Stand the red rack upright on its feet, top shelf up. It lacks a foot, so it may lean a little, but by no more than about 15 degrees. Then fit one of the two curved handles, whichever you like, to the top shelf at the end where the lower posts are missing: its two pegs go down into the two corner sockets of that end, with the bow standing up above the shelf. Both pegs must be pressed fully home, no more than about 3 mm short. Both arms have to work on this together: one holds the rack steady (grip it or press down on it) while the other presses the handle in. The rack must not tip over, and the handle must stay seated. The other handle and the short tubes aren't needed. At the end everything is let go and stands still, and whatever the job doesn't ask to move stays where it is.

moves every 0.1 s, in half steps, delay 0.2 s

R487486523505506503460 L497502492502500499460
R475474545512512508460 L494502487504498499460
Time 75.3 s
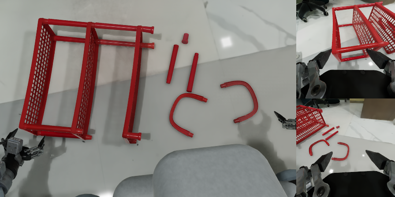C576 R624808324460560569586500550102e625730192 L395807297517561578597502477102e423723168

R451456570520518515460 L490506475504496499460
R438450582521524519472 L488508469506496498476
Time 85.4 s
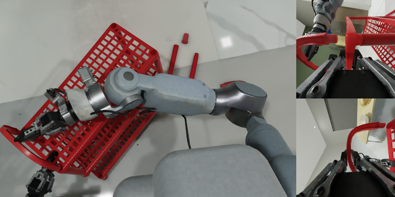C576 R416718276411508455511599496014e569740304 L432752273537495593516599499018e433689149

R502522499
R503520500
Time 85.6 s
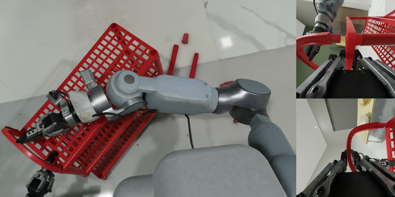C576 R417720276411507455511599495014e571739305 L432752273537495593516599499018e433689149

R502520499e510486513
R500514500e507484515
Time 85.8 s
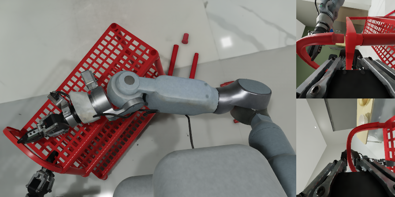C576 R417722276411508455511599496014e572738305 L432752273537495593516599499018e433689149

R501510502
R500506500
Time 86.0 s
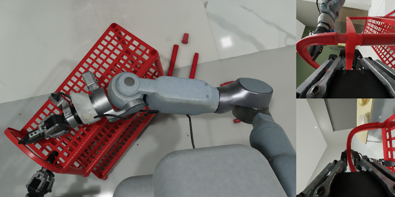C576 R417723275411507455510599495014e572738306 L432752273537495593516599499018e433689149

R500504500
hold
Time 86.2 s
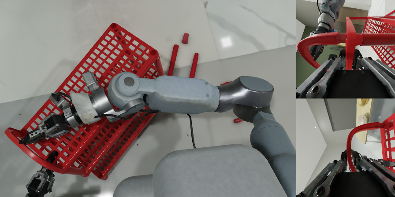C576 R417724276411508455511599495014e573737307 L432752273537495593516599499018e433689149

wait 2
R500510500
R502516499
R502520499
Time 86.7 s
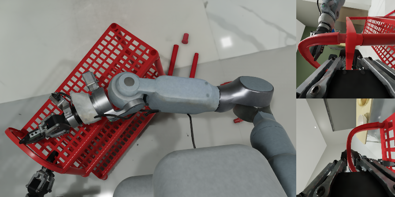C576 R417724276411508455511599496014e573737307 L432752273537495593516599499018e433689149

R503522500500500497490e509488511
R502520499e508482517
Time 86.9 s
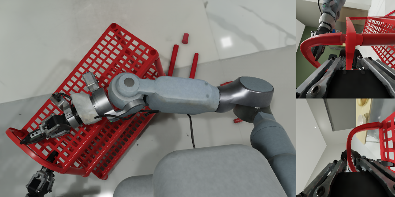C576 R417725276411507455510599496014e573737307 L432752273537495593516599499018e433689149

R503526498
R506534498503500495490
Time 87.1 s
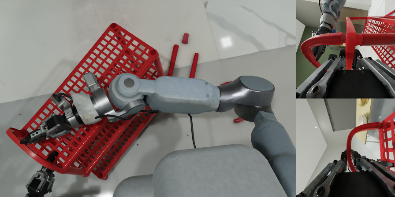C576 R417725276411507455510599495014e574736307 L432752273537495593516599499018e433689149

R506532498503500495490
R506540498502500493490
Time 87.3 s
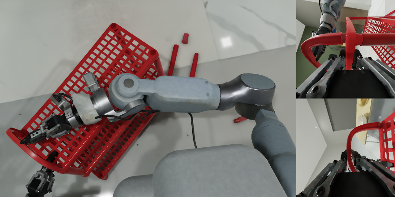C576 R417725276411507456510599496014e574735308 L432752273537495593516599499018e433689149

R506548498504500492490e509490508
R506546498503498490490e509486511
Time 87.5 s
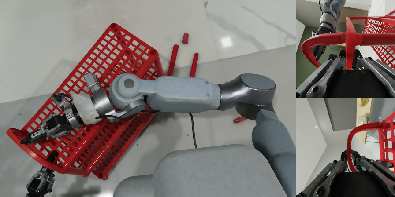C576 R417726276411506456509599496014e574735308 L432752273537495593516599499018e433689149

R507548499503498490490
R507556499503500490490
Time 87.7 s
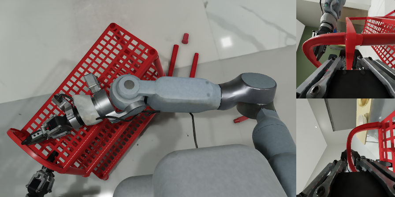C576 R418726275411506456509599496015e575734309 L432752273537495593516599498018e433689149

R507554499504500489490
R509562498504500489490
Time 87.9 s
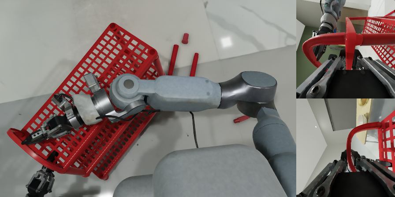C576 R418726275411506455509600496015e575734309 L432752273537495593516599498018e433689149

R509570498504500486490
R509568498504500486490e509492505
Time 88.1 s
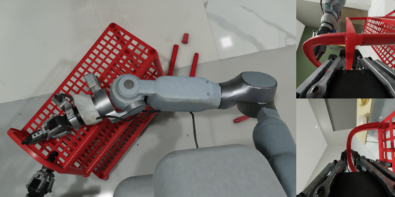C576 R418726276411506455508600496014e575734309 L432752273537495593516599498018e433689149

R510576497506500485490e511490507
R513584497505498483490
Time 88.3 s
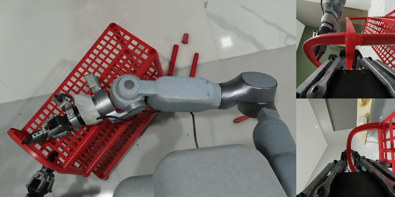C576 R418726276410505456508600496015e575734309 L432752273537495593516599498018e433689149

R512578493505498483490
R512584493505498483490
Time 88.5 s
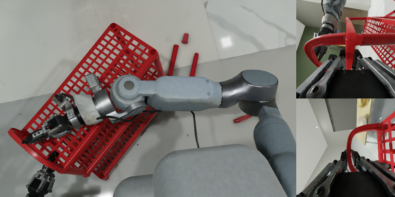C576 R418727276410505456508600496015e575732310 L432752273537495593516599498018e433689149

R515588493506498482490
R515592493506498482490
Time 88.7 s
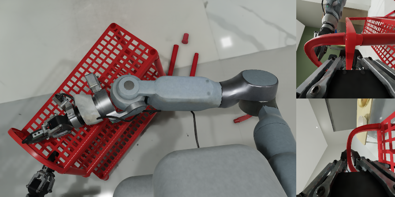C576 R418727276410505456508600496015e575732310 L432752273537495593516599498018e433689149

R515598493505498481490
R517602492507498479490
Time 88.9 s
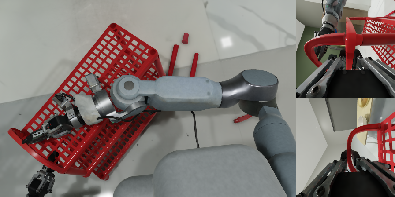C576 R418727276410505456507600496015e575732310 L432752273537495593516599498018e433689149

R517606492507498479490e512496503
R517606492507498479490e512496503
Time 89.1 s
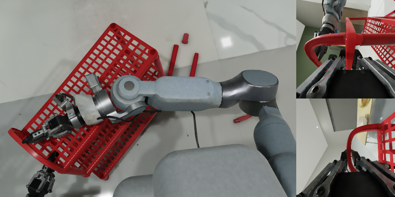C576 R418727276410505457507600496015e576732310 L433752273537495593516599498018e433689149

R500500500500500500490
hold
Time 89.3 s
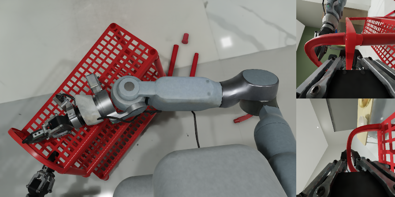C576 R418727276410504457506600496015e576732311 L432752273537495593516599498018e433689149

R502510499
R502510499
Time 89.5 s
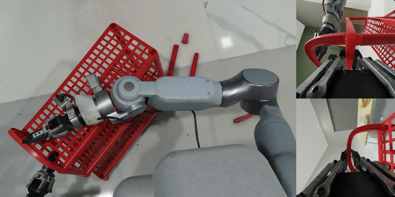C576 R418727276410504457506600496015e576732311 L433752273537495593517599498018e433689149

R500508500500500497540 L500500500500500500537
R500504500500500497540 L500500500500500500537
R512496506500500500533 L492498483502500499531e461464515
R524490514500500500514 L484496470502500499513e449448520
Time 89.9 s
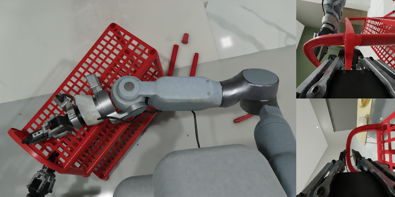C576 R418728276410505457507600496030e576732311 L433753273537496593516599498032e432689150

R545484525 L477506439
R560478531 L468504421
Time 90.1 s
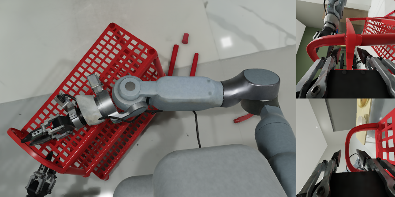C576 R419728277410505456508600496052e578731311 L432752271537495593516599499052e429686151

R551480529 L467504432e482462509
R536484520 L470504450e477468513
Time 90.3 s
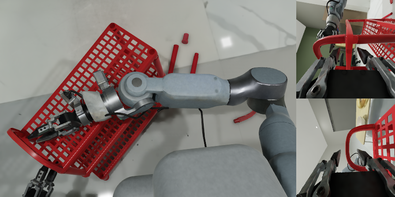C576 R425727279410506456508600496054e582730311 L430753264538495592517599498054e427681152

R519488508 L487502474
R507490505 L494500492
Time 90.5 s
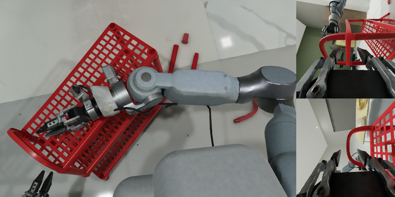C576 R429726282410506457508600496054e587729312 L427753258538495593517599498054e426678152

R500490500 L498494501
R500492500 L498494501
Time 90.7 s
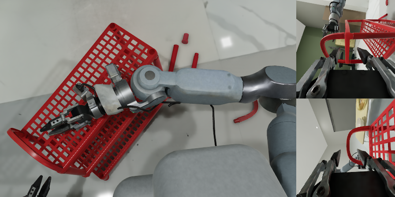C576 R431726283410506457508600496054e589728312 L426754256538496593517599497054e425677153

R501494502 L498494501
R500494503 L498494501
